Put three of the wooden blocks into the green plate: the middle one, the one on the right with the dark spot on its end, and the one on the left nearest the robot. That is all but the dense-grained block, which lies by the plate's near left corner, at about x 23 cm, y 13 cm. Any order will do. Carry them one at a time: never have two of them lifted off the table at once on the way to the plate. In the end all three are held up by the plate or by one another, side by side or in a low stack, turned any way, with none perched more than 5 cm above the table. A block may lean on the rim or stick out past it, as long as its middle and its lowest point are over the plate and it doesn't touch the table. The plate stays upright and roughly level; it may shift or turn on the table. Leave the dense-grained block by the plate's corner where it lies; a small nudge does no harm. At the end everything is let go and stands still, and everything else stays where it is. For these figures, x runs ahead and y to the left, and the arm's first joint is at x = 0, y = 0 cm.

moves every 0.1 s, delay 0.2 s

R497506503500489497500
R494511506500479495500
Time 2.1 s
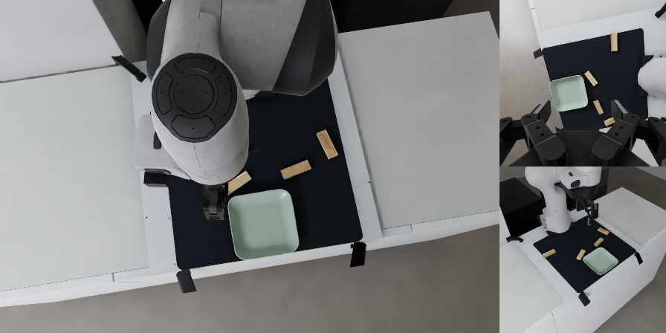C575 R487666292499600505505495600085e493578407

R488525514500471493500
R482538521500467492500
R478550527501465492500
R476556532501464492500
R476559533502463492500
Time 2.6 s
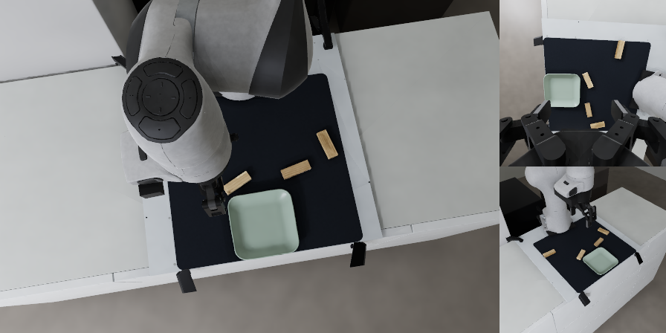C575 R483671295505600506477495597085e490578407

R477559533502463492500
R477559531503463493500
R477559530504463493500
R476560529505463494500
R475561529507463495500
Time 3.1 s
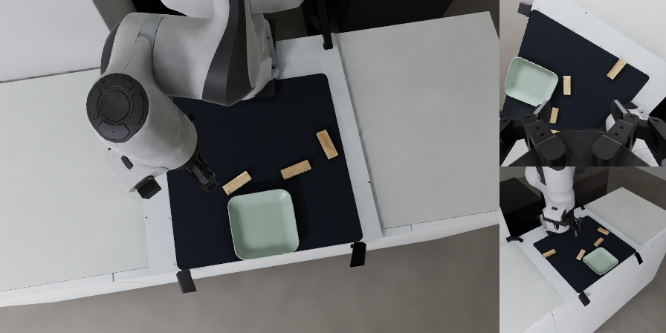C575 R473691307511599513436498577085e485578405

R475561530508463496500
R474562530509463496500
R474561530510463497500
R473561530510462498500
R476553527511462499500
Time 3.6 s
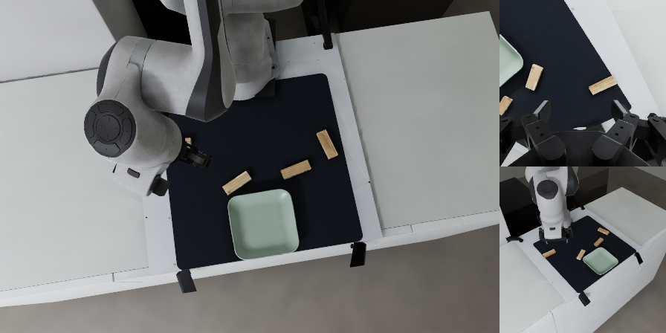C575 R464711317511597523409500541085e480573390

R479546524511462500500
R485531516509473501500
R489519509506483501500
R492509503504491501500
R493504500502495501500
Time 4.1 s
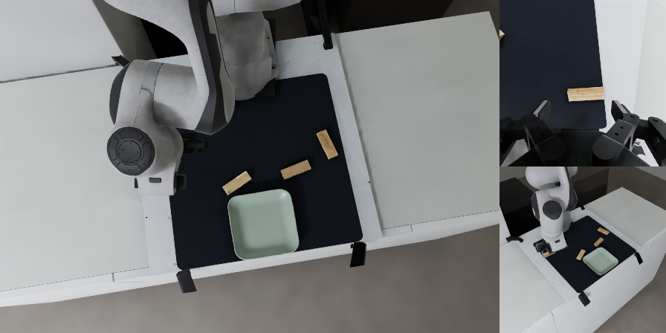C575 R459727326501594535400501502085e479571367

R494503500501496501500
R496503501501497501500
R497503502
R498502501
R498502501
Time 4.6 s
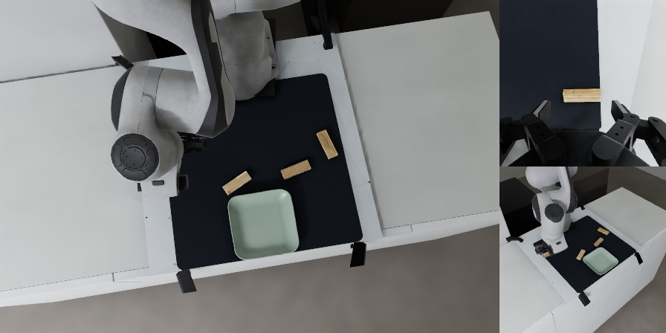C575 R457728326499593537400500497085e480571363

R499501500
hold
hold
hold
hold
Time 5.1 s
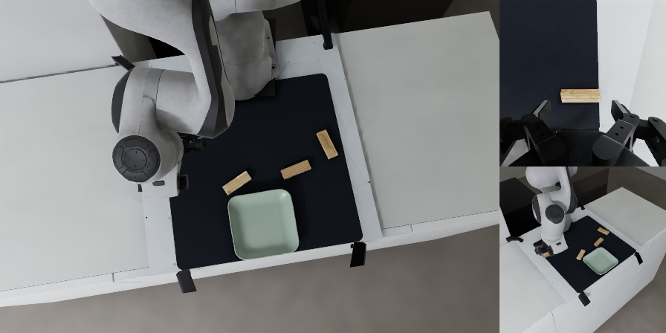C575 R457729326498593538400499496085e480571361

R501505503
R501510506
R501514508
R502517510
R503514509
R504511507
R505507505
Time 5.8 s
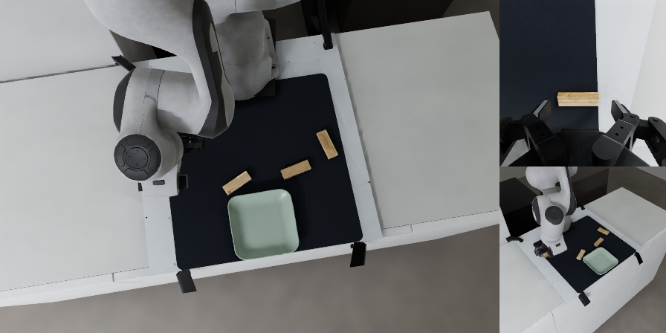C575 R456732327497593537400499495085e480572357

R506504503
R506503503
R506502502
R506501502500502498493
R505501502500501498493
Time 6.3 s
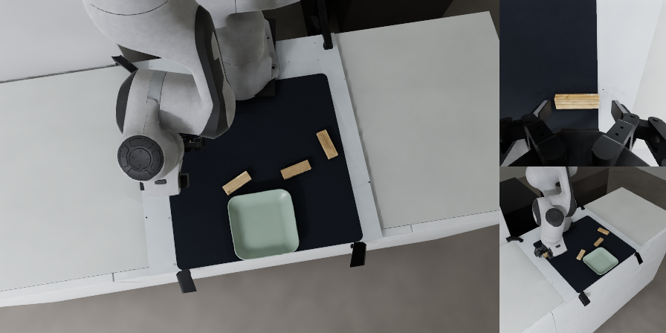C575 R455734328497593538400498495085e481573353

R504501501500500499490
R502500500500500500494
R501500500500500500490
R501500499500500500494
R500499499500500500490
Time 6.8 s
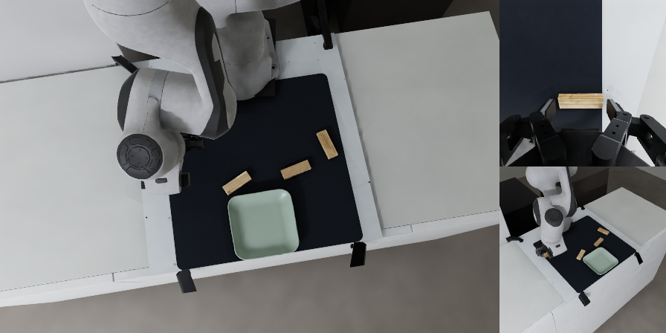C575 R457734329498593538400500496071e481573353

R500499500500500500494
R500498500500500500488
R500498500500500500492
R500497500500500500460
R500497500500500500460
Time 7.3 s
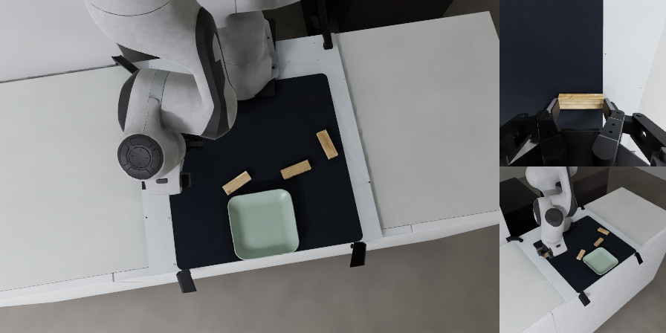C575 R457734329499593538400500496060e481573353

R503488497500500500460
R507479494
R520469482
R532462470499499501490
R544468458499498501490
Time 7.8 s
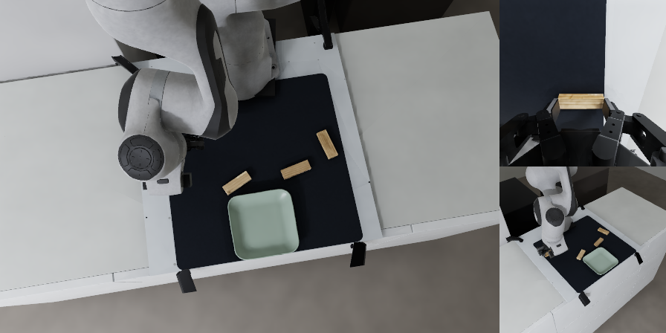C575 R458732328499592538400501495060e481572355

R553476452499498501490
R555486451500498501490
R554492451502498502490
R551496451503498503490
R549499450504497503490
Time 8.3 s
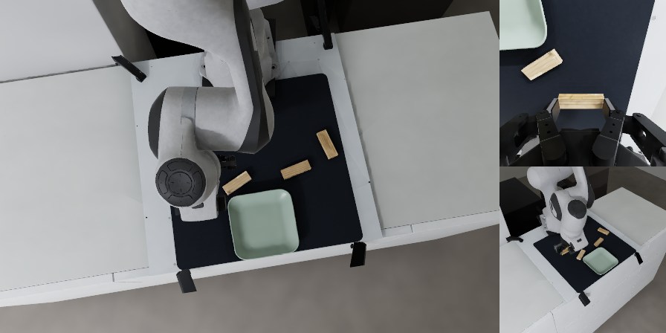C575 R477724312499594535400502491060e485571360

R548502449504497504490
R547505448504498504490
R540508455504498504490
R532509461504498503490
R517507474503499503490
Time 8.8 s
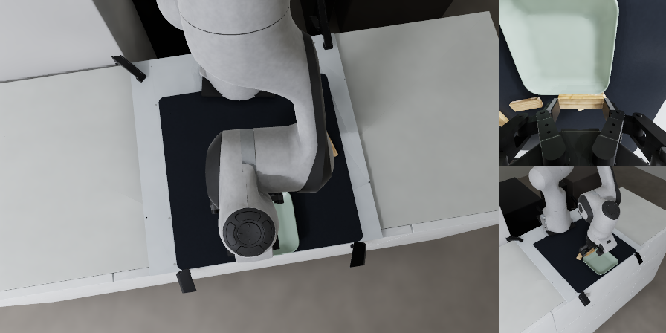C575 R498724294497594534401502486060e494573349

R505504484503501502490
R498500491503502502490
R496497495502502502490
R496496496
R496495496
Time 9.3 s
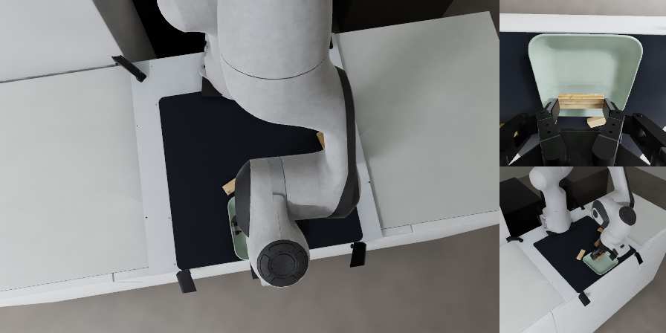C575 R505727287495593535401501483060e501577340

R496496496
R496497497
R496499498
R496500500
R497501500
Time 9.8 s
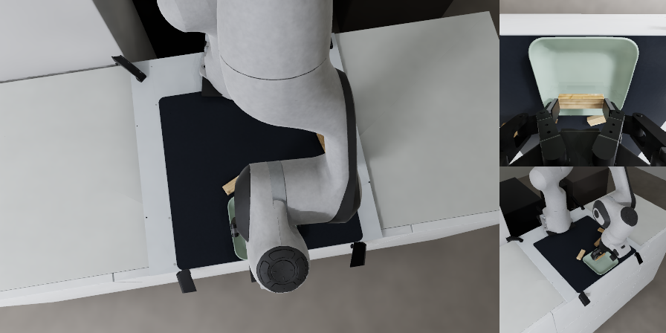C575 R505726286495593537401500485060e501577340

R497501500
R498500500
hold
hold
hold
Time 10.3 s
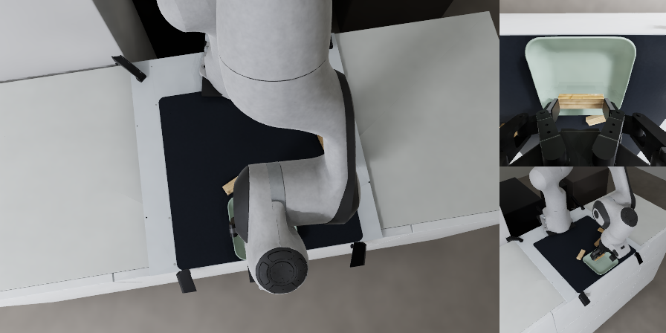C575 R504726286494593537401500485060e501577339

hold
R501506500
R501512501
R501517501
R501520500
R502518499
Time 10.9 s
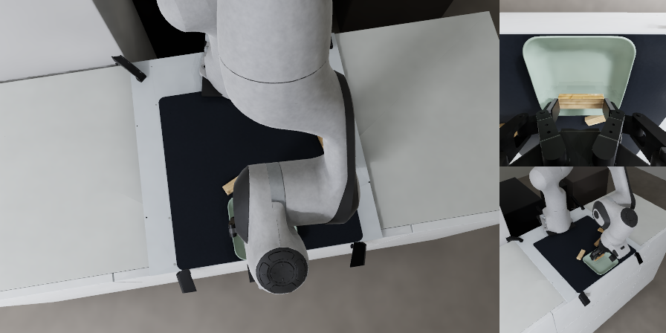C575 R504727287493592537401499485060e501577339

R503515498
R504510497
R505506496499501497490
R506504497499501497490
R506503497499501497490
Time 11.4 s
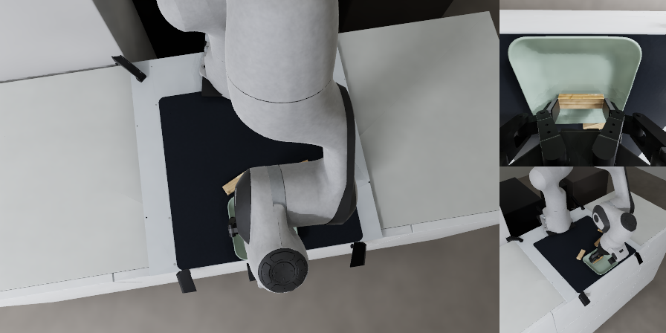C575 R503731287491592538401497484060e503579335

R506503498499501497514
R506503498499501497512
R504503498499500497512
R502502499499499498506
R498492503
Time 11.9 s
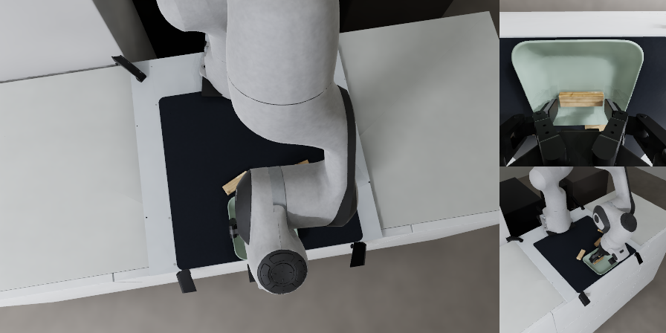C575 R504732287493592538401499485069e503579335

R495482507
R487475519496491499511
R478468531493482498511
R470478545491476497507
R468490553489473495500
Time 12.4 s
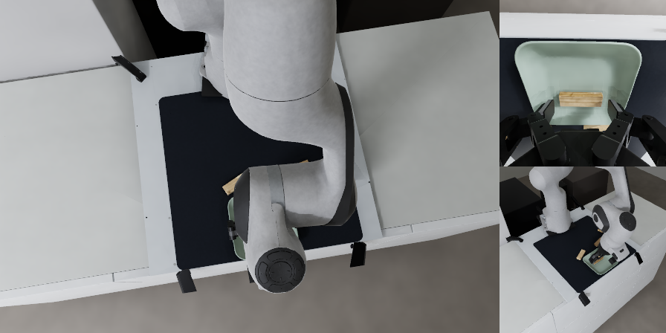C575 R503730287492593536402499481079e502578337

R472500552488472493500
R478504547489471492500
R488501534492479494500
R497497521495487496500
R501494511496494497500
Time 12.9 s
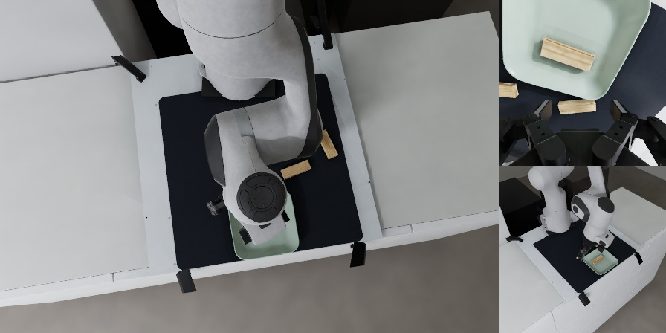C575 R491730300487597522413500450083e493573350

R502494506497496498500
R501495505498497499500
R500496506
R501496506
R501497505
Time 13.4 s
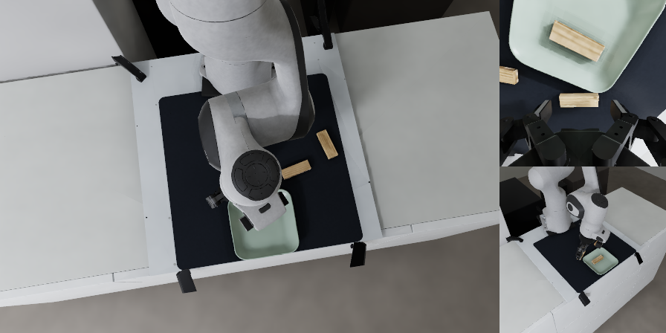C575 R491730303488598518417500444083e491572354

R501498503
hold
hold
hold
hold
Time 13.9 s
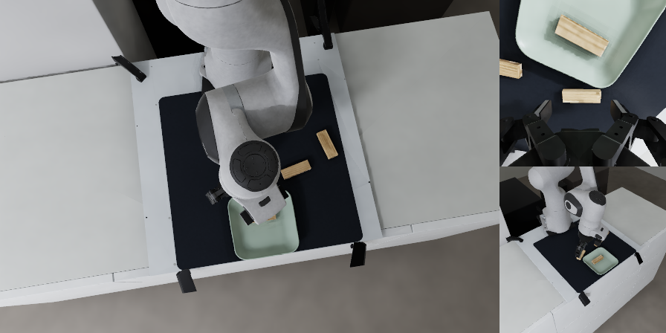C575 R491728305489598517418500442083e489571357

hold
hold
hold
hold
hold
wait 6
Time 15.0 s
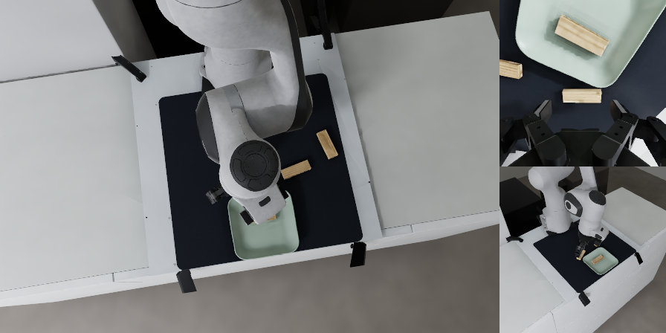C575 R491729305489598517418500443083e489571357

R500500498
hold
hold
hold
hold
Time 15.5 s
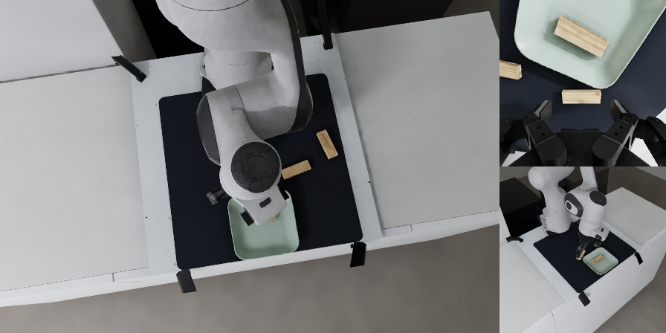C575 R491729304488598517418500443083e490571356

hold
R499506501
R498511502
R498515503
R497517504
R497515504
R498512503
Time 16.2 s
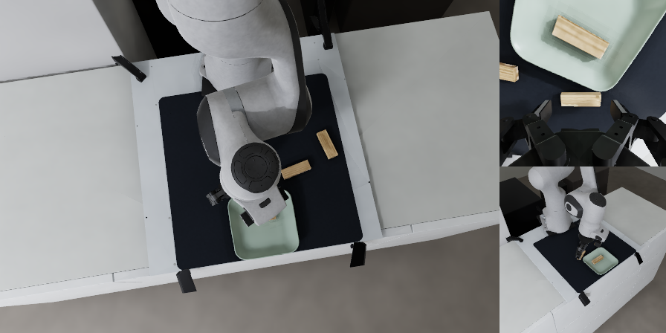C575 R491731304488598516418500443083e491572353

R499507502
R500503500
hold
hold
R501500500500501499495
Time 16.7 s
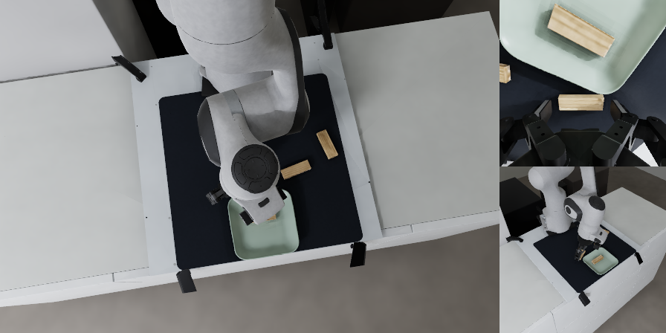C575 R490735305488598517418500442083e493573348

R501500500500501499495
R501500501500501499491
R500500501500500499494
R500500501500499499490
R500500501500499500494
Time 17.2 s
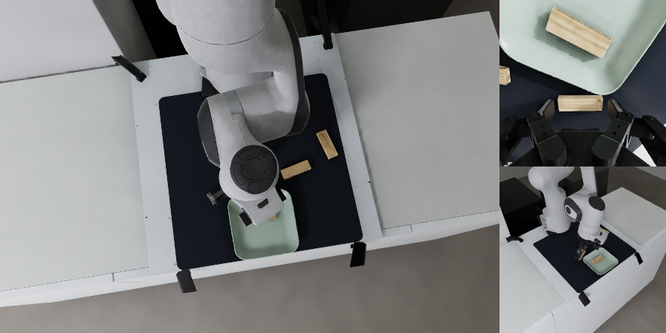C575 R490734305488598517417500444074e493573348

R500499501500499500490
R500499501500500500494
R500499501500500500486
R500498501500500500492
R500497501500500500460
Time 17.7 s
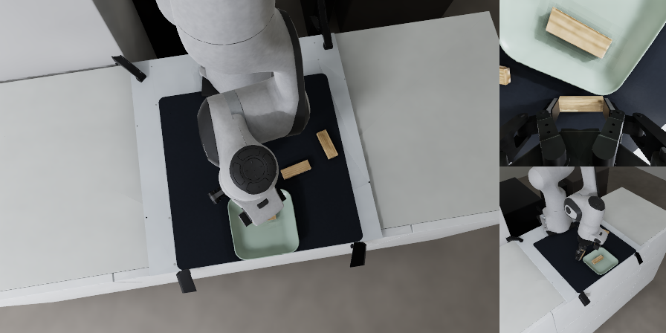C575 R490734305488598517418500443060e493573348

R500497501500500500460
R498487503500500500460
R497478506
R501461497500506500490
R506447487499513500490
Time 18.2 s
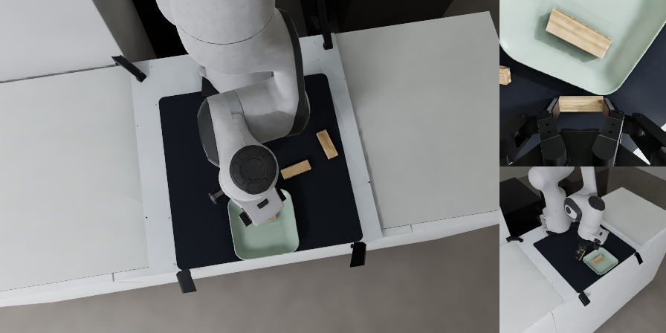C575 R490734305488598517418500443059e492573350

R518454465499519500490
R529465447498523499490
R537486438500523500490
R538505435502523502490
R531520444504523503490
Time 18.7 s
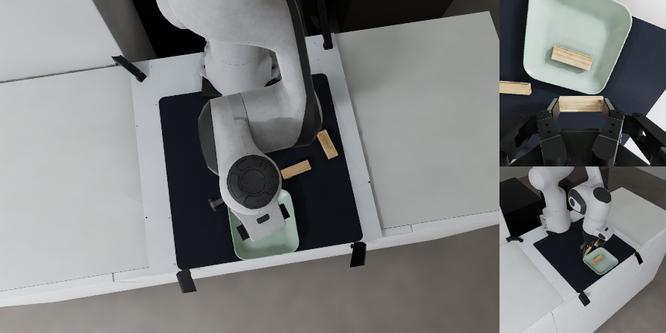C575 R495721295494598516409501458059e489571359

R523529452504523504490
R511525469504517504490
R504517481503511503490
R501509490502507502490
R501502494501505501490
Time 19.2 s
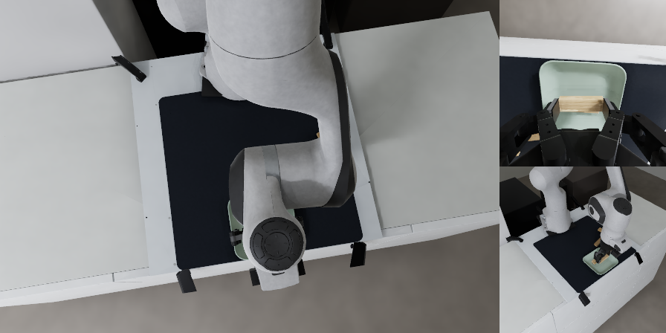C575 R505725278497598518402501480059e499575344

R502499495501504501490
R502498496501503501490
R501498497
hold
hold
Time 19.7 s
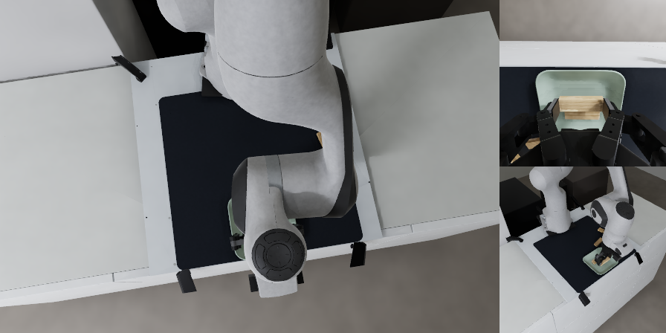C575 R506726276497598519401500484059e501576340

hold
hold
hold
hold
hold
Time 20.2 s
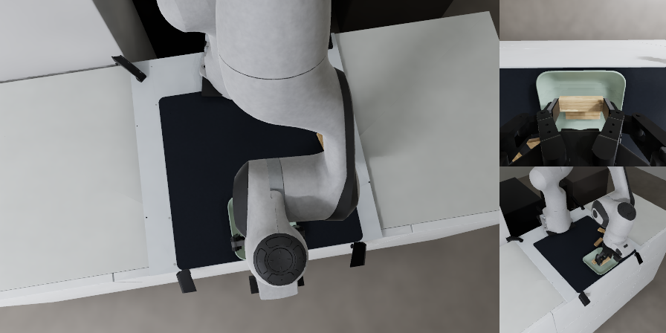C575 R506726276497598520401500485059e501577340

hold
R500506500
R500512501
R500517501
R499519499
R499517497
R498513496
R498509495
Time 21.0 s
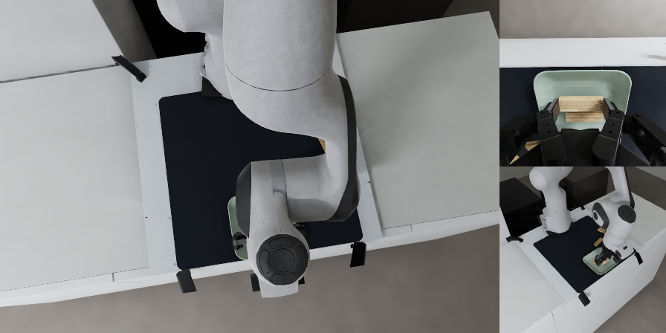C575 R506730277496597522401499486059e502578337

R498505495497500498490
R498503495497499498490
R498501496498499498490
R498501497498499498514
R499501497498499498513
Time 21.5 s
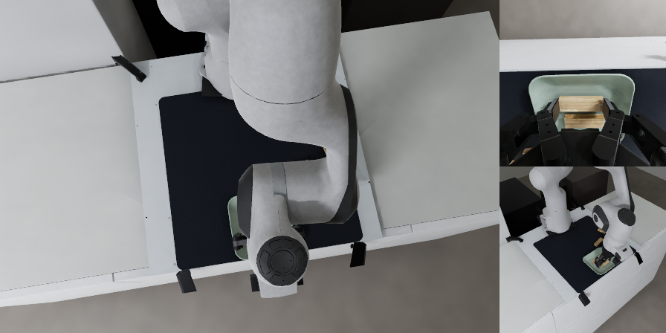C575 R506732277496597522401499487059e504579335

R499501498498499499513
R499500499499499499506
R502491505
R505482509
R514470522500498500470
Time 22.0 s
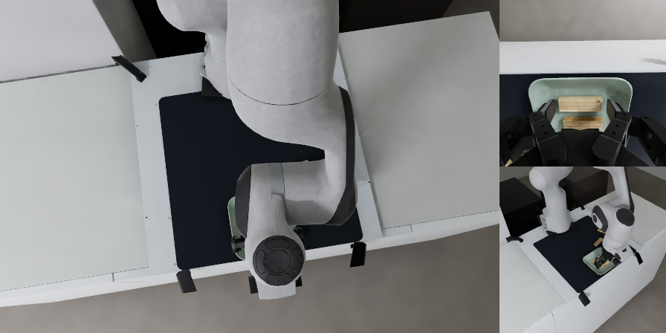C575 R506732276497598520401500486072e503579336

R523460537500495500470
R534463554500494501474
R541471566499493501484
R544480573499493501493
R542487575499493501500
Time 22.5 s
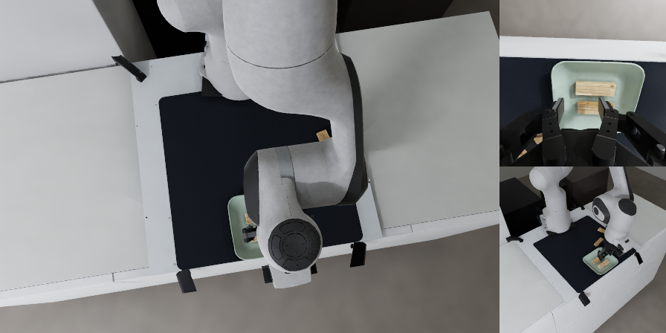C575 R513726282497598520402501481045e501575344

R540491572498493501500
R539493569497493501500
R539497567497494501500
R539501566497494500500
R533506557498494500500
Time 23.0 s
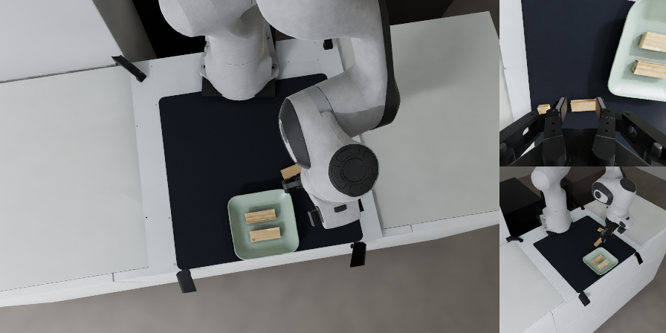C575 R530723306494598520405500470042e499571358

R526509547498495500500
R514506530499497500500
R506503516
R501501508
R500501504
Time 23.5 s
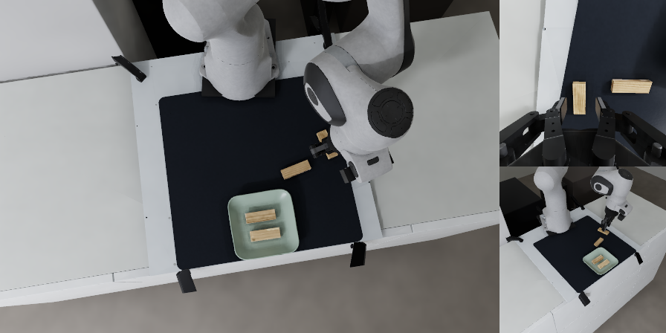C575 R542726324493598517408500461042e500571363

R499501505
R499501505
R499500505
R500500504
hold
hold
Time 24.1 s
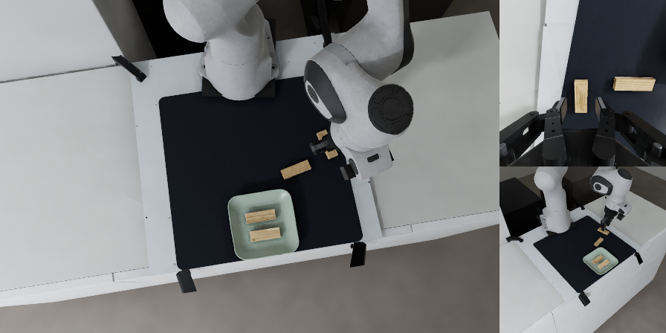C575 R542726325493598517408500461042e501571363

hold
hold
hold
R499506501
R498513503
R498518504
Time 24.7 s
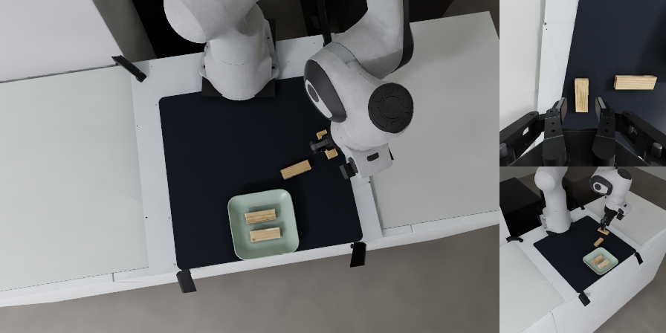C575 R542726325493598517407500462042e501571363

R498522505
R499520503
R499517501
R500512500
R501508499
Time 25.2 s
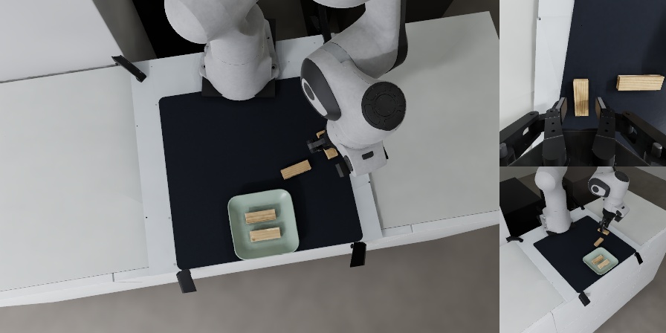C575 R542731326493598516407499464042e504571360

R502505499
R503504498
R503503498501498500491
R503503498500499500491
R503502499500499500488
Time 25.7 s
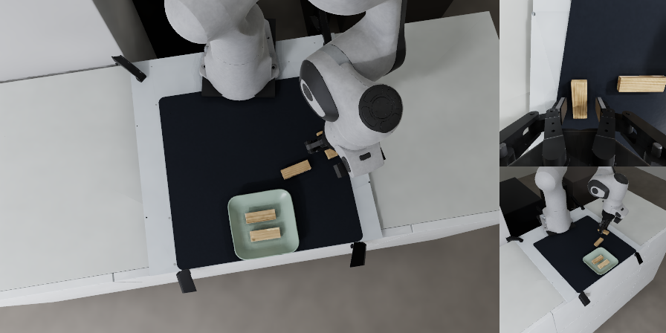C575 R541733327493598517407500463040e506572358

R502501500500500500494
R501500500500500500481
R500499500500500500485
R499498499500500500473
R499498499500500500479
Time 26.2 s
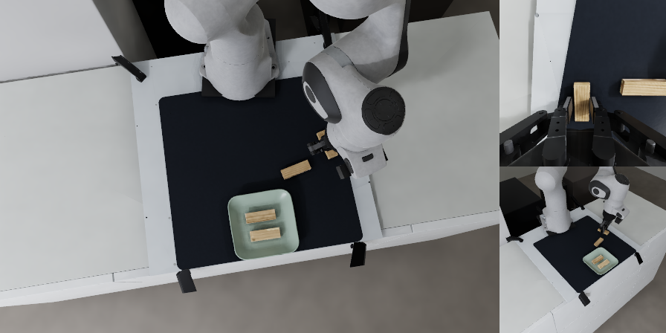C575 R542733326493598517408500462024e508573357

R496489496500500500479
R493480492500500500479
R483470479
R473462468500501500490
R462467455
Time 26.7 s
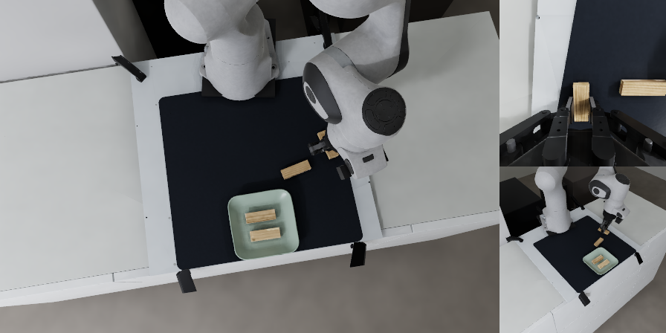C575 R542732326493598517408500462020e506572358

R454475448499502500490
R450485446
R449492446501501501490
R450496446
R451499445502500502490
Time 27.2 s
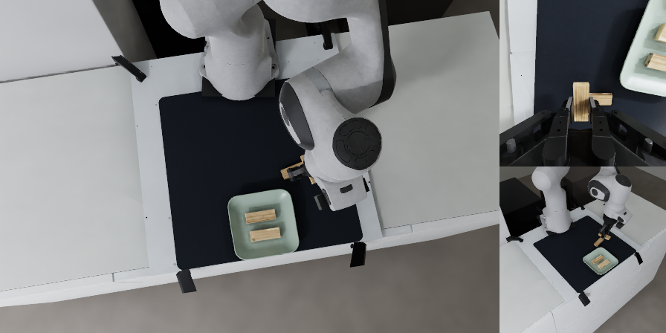C575 R529724308495599516407501464020e497571360

R452503445502500503490
R452507445502500504490
R459509453502500504490
R464511461502500504490
R476509477503500503490
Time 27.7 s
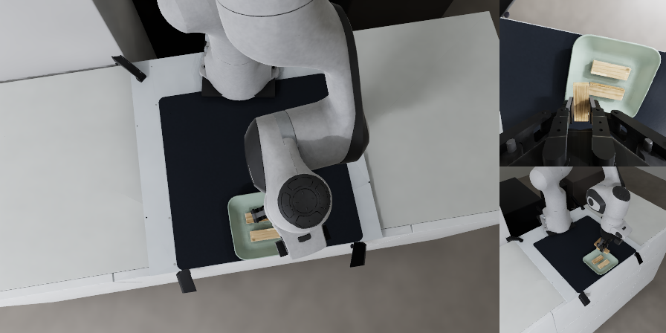C575 R512723288497599515406502467020e496572352

R486506489503499503490
R493502496502499502490
R496499500
R497498501
R497498501
